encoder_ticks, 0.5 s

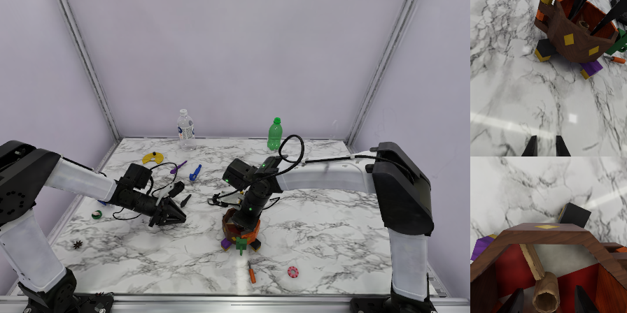R joints 58 115 86 -46 -3 -9, 223 -27 64, 10 23 -97, 92 -38 0, 39. L joints -20 99 39 -2 54 33, 250 164 50, -2 -85 -53, -92 -19 34, 17. Camera -174 1 659, 77 -1 -64, 0 -100 1
2710,3355,3021,1520,2018,1946,39,1819,3175,2489,2020,2666,2428,17

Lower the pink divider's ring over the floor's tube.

2704,3306,3114,1383,2018,1943,39,1746,3139,2573,1871,2396,2330,16
